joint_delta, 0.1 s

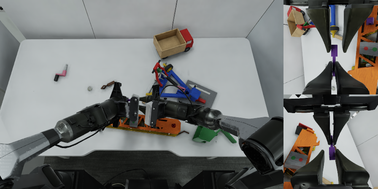R joints 37 102 -38 -47 -42 -14, 274 29 153, 34 86 -38, 82 -7 57, 21. L joints -45 83 -45 33 23 26, 279 73 157, 54 -28 -79, -81 7 -58, 5. Camera 2 -3 847, 40 2 -92, 1 -100 -2

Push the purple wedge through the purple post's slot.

R499500494497503501499 L500500500500500500495
